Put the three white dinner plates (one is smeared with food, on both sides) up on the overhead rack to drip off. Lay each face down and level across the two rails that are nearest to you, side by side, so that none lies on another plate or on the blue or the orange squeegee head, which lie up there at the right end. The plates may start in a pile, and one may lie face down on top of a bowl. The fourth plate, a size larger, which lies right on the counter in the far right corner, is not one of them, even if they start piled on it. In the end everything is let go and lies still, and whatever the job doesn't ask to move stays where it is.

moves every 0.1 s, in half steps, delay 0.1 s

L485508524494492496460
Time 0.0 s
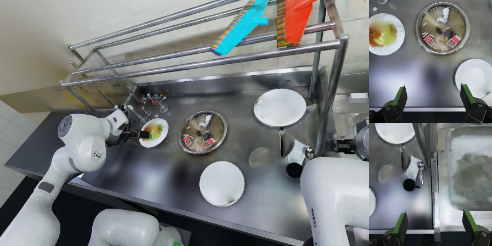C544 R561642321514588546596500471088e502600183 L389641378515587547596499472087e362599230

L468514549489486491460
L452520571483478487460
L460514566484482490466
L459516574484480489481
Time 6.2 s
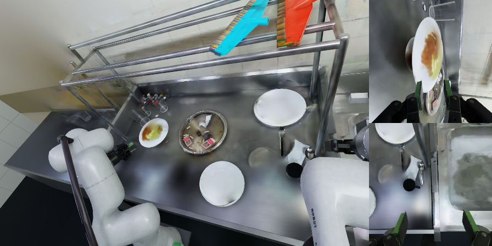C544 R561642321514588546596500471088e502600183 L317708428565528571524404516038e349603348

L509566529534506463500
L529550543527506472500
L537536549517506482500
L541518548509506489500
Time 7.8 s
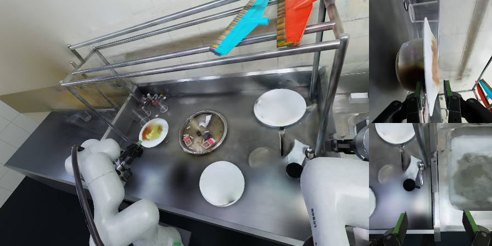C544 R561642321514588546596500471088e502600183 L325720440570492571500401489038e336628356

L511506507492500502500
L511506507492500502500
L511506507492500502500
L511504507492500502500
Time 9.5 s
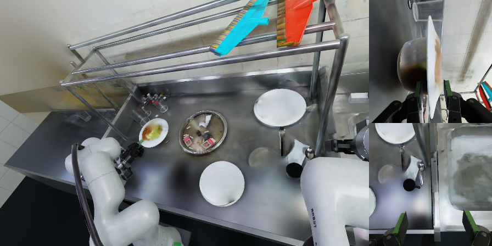C544 R561642321514588546596500471088e502600183 L327720441569496572501400493038e338627356

L500498500501502502463
L502498499500502500478
L501496497502502499486
L501492496501500497486
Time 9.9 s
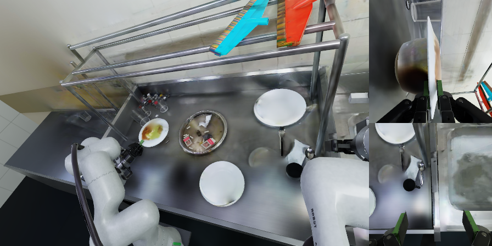C544 R561642321514588546596500471088e502600183 L327719442570495572501400492014e338626356

L500484494505500496486
L500474494506500494490
L499464492510500491490
L499458492511500488490
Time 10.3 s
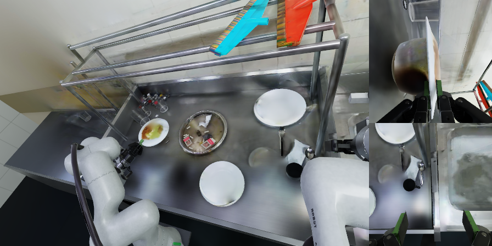C544 R561642321514588546596500471088e502600183 L327717442570494571500400491012e338625356

L498450492512500486488
L498446494514498485490
L499438498513498483492
L500430500513498483493
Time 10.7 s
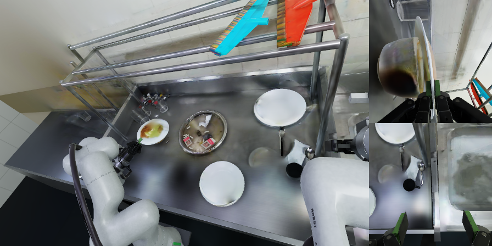C544 R561642321514588546596500471088e502600183 L328711441570487570496401486007e338624355

L499414503513498483494
L499396503517498480494
L499378504518498477494
L499368504520496477494
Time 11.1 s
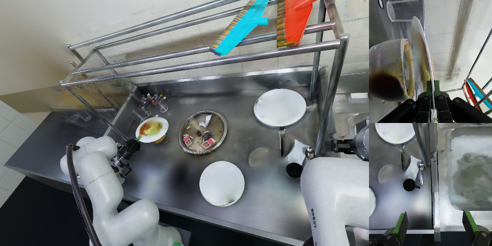C544 R561642321514588546596500471088e502600183 L329705442570483569493402483006e338621354

L498394501517496480494
L497420497513498483494
L494446494510498486494
L491458492510498486494
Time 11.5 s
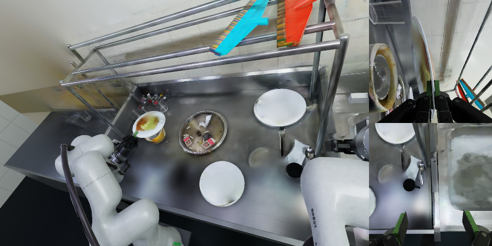C544 R561642321514588546596500471088e502600183 L330695443569477569489403479006e338616351

L490464495509498489494
L490462495509498489494
L491468497508498491494
L493476498506500494494
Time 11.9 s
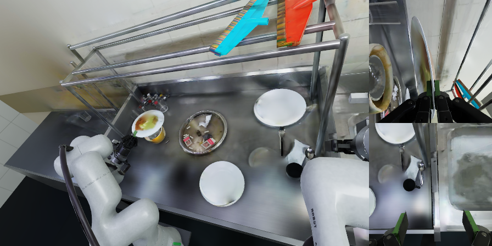C544 R561642321514588546596500471088e502600183 L329692443568473569486404477006e337616351

L497486499
L501494502
hold
L503504501
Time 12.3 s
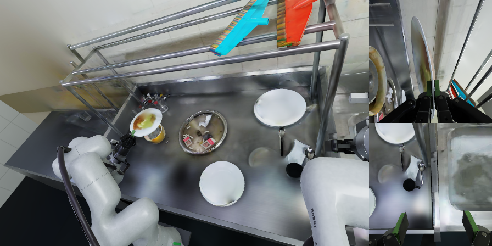C544 R561642321514588546596500471088e502600183 L328690442567470568484405474006e336615350

L501504502
L501504502
L501504502
L501504502
L501504502
L501504502
L501504502
L489464478495502497494
L479426454492502494494
L466392427490504489494
L462370403491506486494
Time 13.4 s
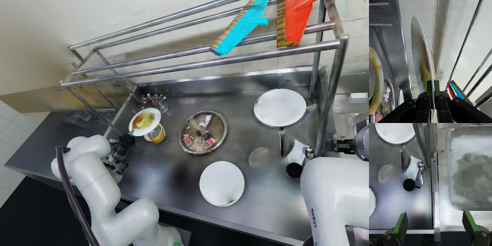C544 R561642321514588546596500471088e502600183 L327688442567470568482405476006e336614349

L465364387491508486494
L470368382491508486494
L472372383491508486494
L475376386492508484494
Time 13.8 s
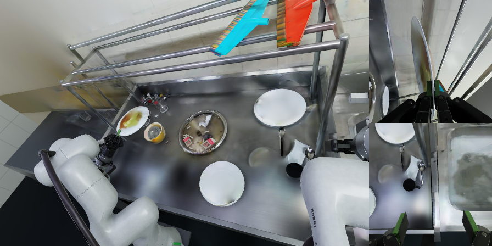C544 R561642321514588546596500471088e502600183 L319666428565467568473406480006e337601338

L476376390495508485494
L477378392497508484494
L478376396498508486494
L477374398498508486494
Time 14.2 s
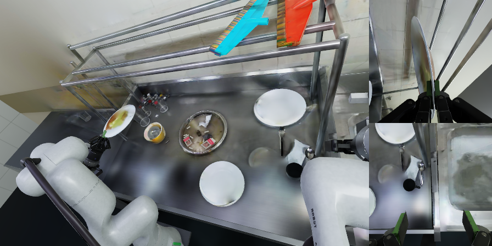C544 R561642321514588546596500471088e502600183 L312647414563462567464409482006e339591327

L479370404500508487494
L480368408503508489494
L483366415503506491494
L483364421505504490494
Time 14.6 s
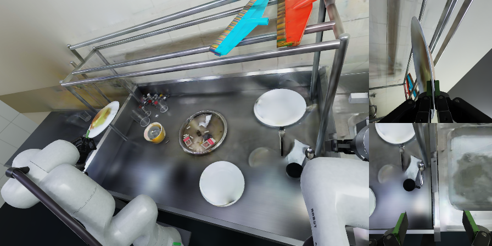C544 R561642321514588546596500471088e502600183 L307627402562455565456412481006e343584316

L481360435506500492494
L480352446508498493494
L481346466511492494494
L482342483513488496494
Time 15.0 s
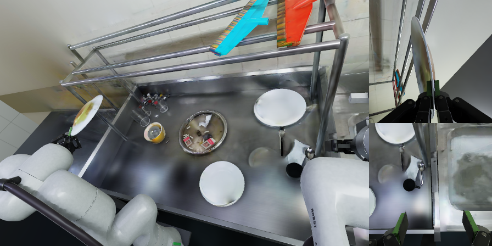C544 R561642321514588546596500471088e502600183 L304607393561451562453414479006e348578307

L488348514511482503494
L491354543509476508494
L502372583503472516494
L512386612501472521494
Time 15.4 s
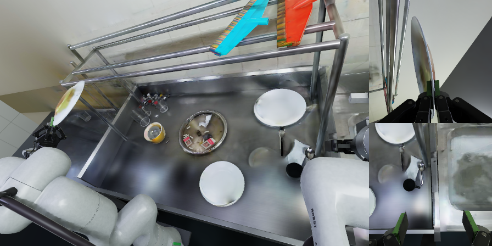C544 R561642321514588546596500471088e502600183 L302585393557447563456416469006e356575299

L514418620495474523494
L513444618494476521494
L509464611492478521494
L502480582495482516494
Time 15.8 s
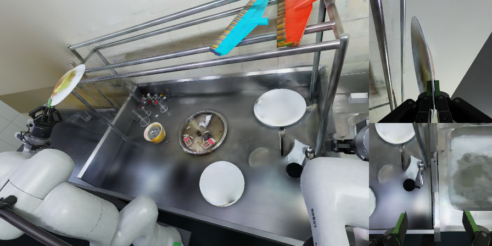C544 R561642321514588546596500471088e502600183 L305573407554453569466412467006e362573295

L502488583495484516494
L503494587493484517494
L508496601492482520494
L507496584494486519494
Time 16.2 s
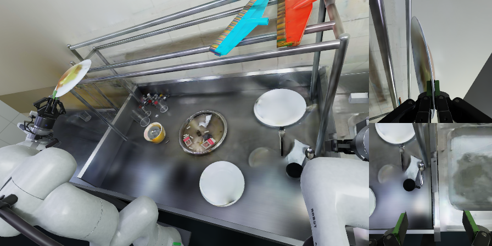C544 R561642321514588546596500471088e502600183 L308571419552460575473409470006e364573296

L507500580495488516494
L503504573497490516494
L498510572496490514494
L498510570496492514494
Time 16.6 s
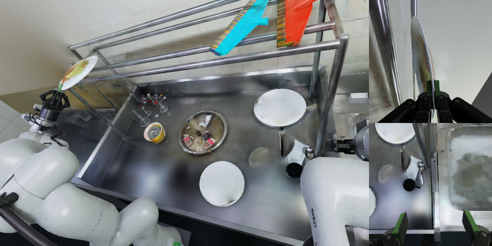C544 R561642321514588546596500471088e502600183 L311571429551464578478407472006e364573298

L494510565498492513494
L490508554497492511494
L486506549499494511494
L487506544501494510494
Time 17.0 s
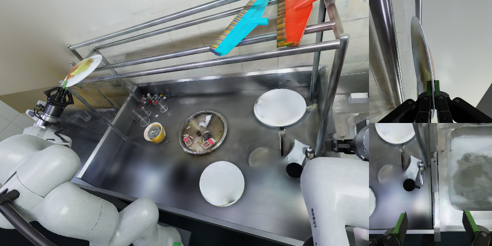C544 R561642321514588546596500471088e502600183 L313572434551467580480406473006e364573299

L487504544501494510494
L488506546501494510494
L488504548501494510494
L488502546501494510494
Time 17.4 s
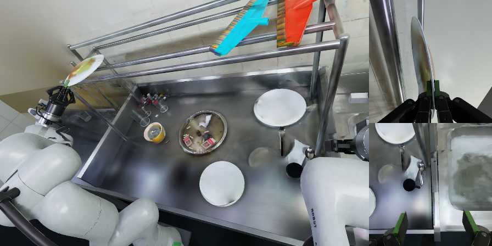C544 R561642321514588546596500471088e502600183 L314573437551468580481405474006e364573300

L486502540502494508494
L482500535502494508494
L481500532502494508494
L480498530502492508494
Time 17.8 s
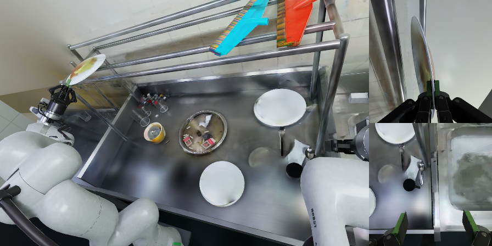C544 R561642321514588546596500471088e502600183 L315574439551469580481405475006e363573302

L482496527502492508494
L482496527502494508494
L485496524504496505494
L489498518
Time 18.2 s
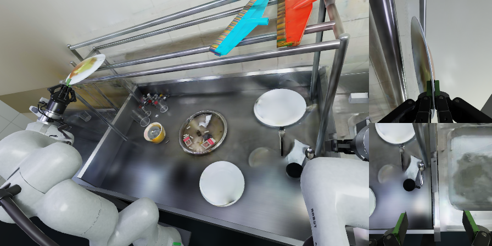C544 R561642321514588546596500471088e502600183 L314574440550469581483405474006e363574302

L492502513
L495502504
hold
L502496493
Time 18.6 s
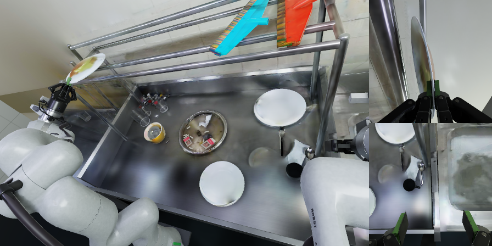C544 R561642321514588546596500471088e502600183 L312574443550469581485405473006e362574305

L501496491
L502498493
L502498493
L504498492
L504498494
L506498494
L506498494
L507514496
L506528498
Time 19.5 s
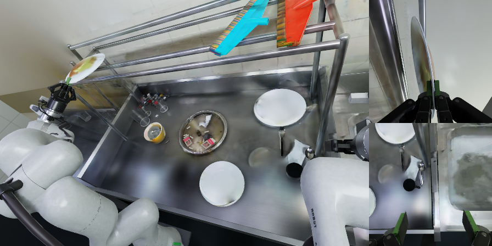C544 R561642321514588546596500471088e502600183 L312574443550469581485405473006e362574305

L506538498
L504534499
L504530499
L502526499
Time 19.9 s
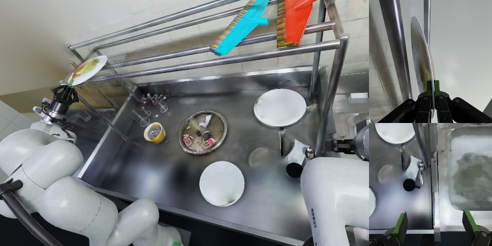C544 R561642321514588546596500471088e502600183 L313578443549470581485405474006e362574305

L502524499
L502524499
L502524499
L500526500
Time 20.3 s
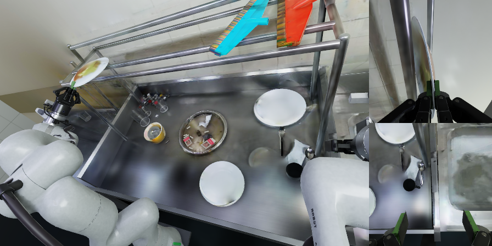C544 R561642321514588546596500471088e502600183 L313580443549470582485405474006e362574305

L500522500
L500518500
L499512503
L499510503
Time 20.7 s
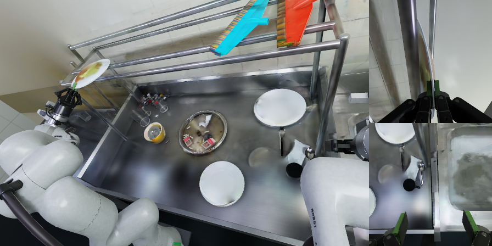C544 R561642321514588546596500471088e502600183 L313583443549470582485405474006e362574305

L499508503
L499508503
L499508503
L497508505
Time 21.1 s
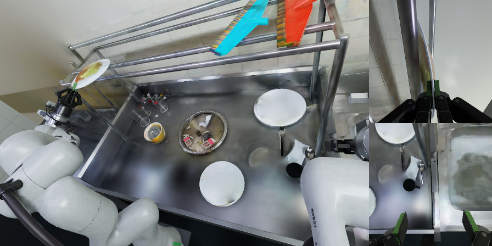C544 R561642321514588546596500471088e502600183 L313583442549469581485405473006e361574305

L497506505
L497504503
L497502503
L497502503
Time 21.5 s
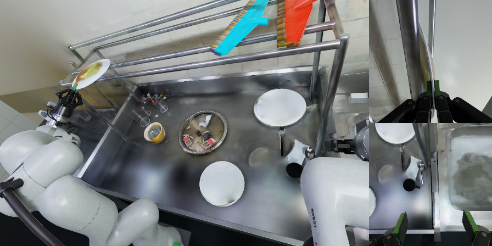C544 R561642321514588546596500471088e502600183 L313583443550468581484405472006e361575306

L497502503
L497502503
hold
hold
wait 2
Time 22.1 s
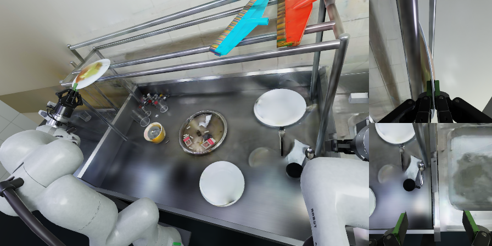C544 R561642321514588546596500471088e502600183 L313583443550468581485405472006e361575306

hold
hold
L501502497498500501516
L501502497498500501516
L489508480498500501516
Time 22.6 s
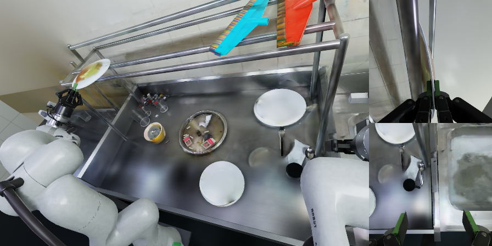C544 R561642321514588546596500471088e502600183 L313583443550468581485405472011e361575307

L479516463498500501507
L481538441499504503500
L488560426501512504500
L498566431501514504500
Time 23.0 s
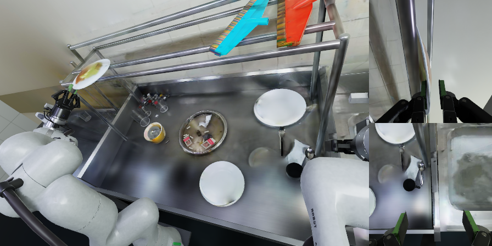C544 R561642321514588546596500471088e502600183 L309584439550468580484405472022e360575306

L520580445504520505500
L542588461507524508500
L559598468508528510500
L549584477508524510500
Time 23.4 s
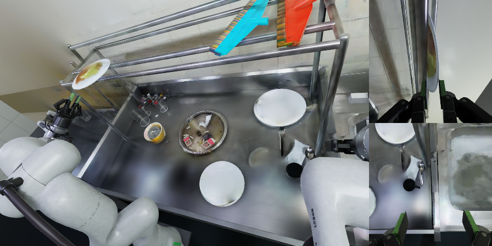C544 R561642321514588546596500471088e502600183 L311592431558467574482406472022e357576308

L549584477508524510500
L553582474508526510500
L558588471508530510500
L547574476507524508500
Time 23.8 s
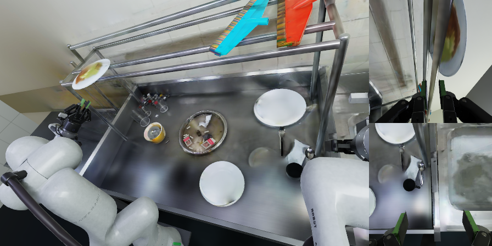C544 R561642321514588546596500471088e502600183 L318603429568466565480406472022e353578313

L547576476506524511500
L551578477506526511500
L559584474506530513500
L548570480508526510500
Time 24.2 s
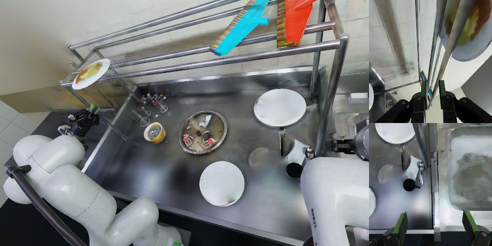C544 R561642321514588546596500471088e502600183 L325613426576467556479406473022e350581318

L551572481508526510500
L554576478506528511500
L561584474506530513500
L549568477506524511500
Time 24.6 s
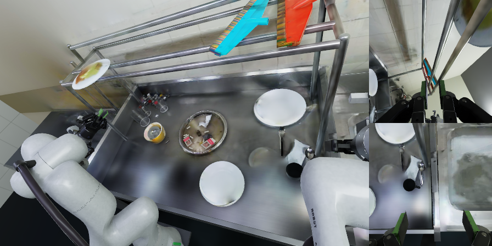C544 R561642321514588546596500471088e502600183 L331622424583469547479406475022e348584323

L551570477506526511500
L557574475506526513500
L564580471505530515500
L555566476506524511500
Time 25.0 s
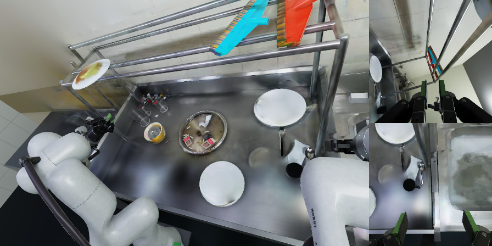C544 R561642321514588546596500471088e502600183 L339633420590474535481404478022e345588328

L555568476506524511500
L558572471506526513500
L565580466505528515500
L553564470506524513500
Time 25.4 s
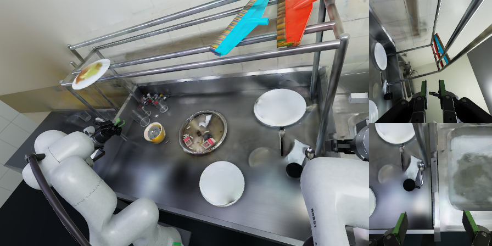C544 R561642321514588546596500471088e502600183 L346643418595479525484403480022e345591332

L555564469507524515500
L556568467506524517500
L563578462506526519500
L553566470505520515500
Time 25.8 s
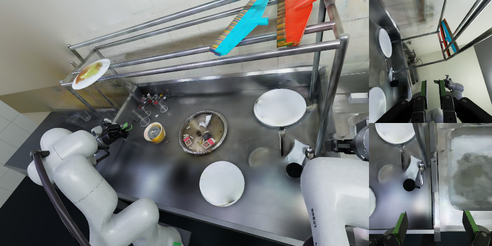C544 R561642321514588546596500471088e502600183 L352650414598484515487403482022e345593334

L556570471506520517500
L558574466505520522500
L563582460506522523500
L556568465506516519500
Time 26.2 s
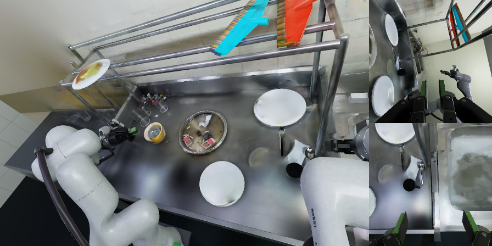C544 R561642321514588546596500471088e502600183 L359659411600492506493402483022e347594337

L559568462506516519500
L563572454507516521500
L569578446506518525500
L560560451507514521500
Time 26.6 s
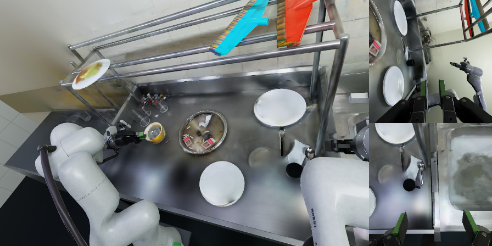C544 R561642321514588546596500471088e502600183 L366671407600504496503401483022e350593339

L565556447507514523500
L565556441509512527500
L571560435509514529500
L564544439510512524500
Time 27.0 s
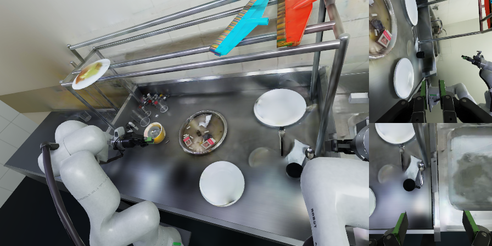C544 R561642321514588546596500471088e502600183 L372680405599513491511402483022e353593339

L567544434510512524500
L565550430511512528500
L570558424511512532500
L562544431511510526500
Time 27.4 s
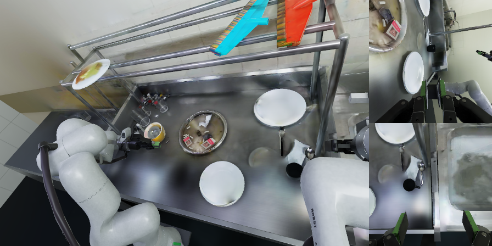C544 R561642321514588546596500471088e502600183 L380688400596525486523404481022e358589337

L564544426511510526500
L563546422511510528500
L567554417513510532500
L557542424511510528500
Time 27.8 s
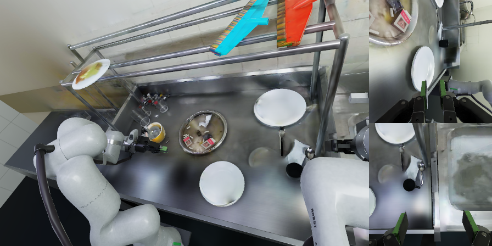C544 R561642321514588546596500471088e502600183 L387697395591538485535409479022e363585332

L560542421511510528500
L560544419512510530500
L562550414511508534500
L554538421509508529500
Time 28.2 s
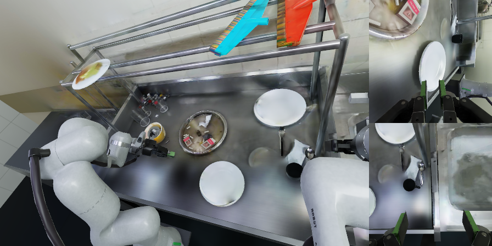C544 R561642321514588546596500471088e502600183 L396706388584552484548416475022e369580326

L556536421509506529500
L557538422508502531500
L560546421509500533500
L555534429509500527500
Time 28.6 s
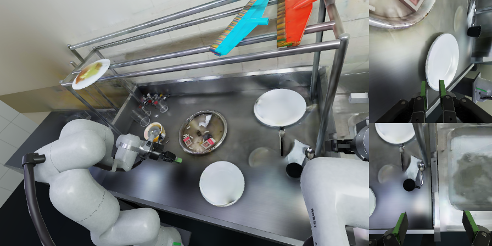C544 R561642321514588546596500471088e502600183 L403714381574565484560425472022e373577320

L553532432508500525500
L546530436509498520500
L544530441509498520500
L538528443508498516500
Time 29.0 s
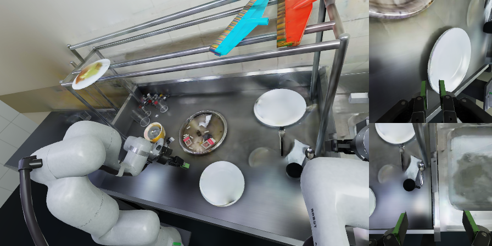C544 R561642321514588546596500471088e502600183 L409720376566573485568433470022e376576316

L531522448507498515500
L522510457506498511500
L515508461505500509500
L513506464504500507500
